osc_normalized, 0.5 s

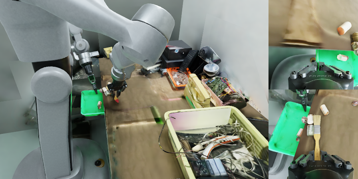R 250 39 23, -8 43 -90, 98 20 1, 17. L 163 229 -59, 20 -56 -81, -3 -83 56, 5. Camera 152 -798 600, 20 82 -54, 97 -23 0

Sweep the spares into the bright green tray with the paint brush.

[-0.254, -0.085, 0.044, 0.004, 0.006, -0.049, 1.00, 0.000, 0.000, 0.000, 0.000, 0.000, 0.000, 1.00]
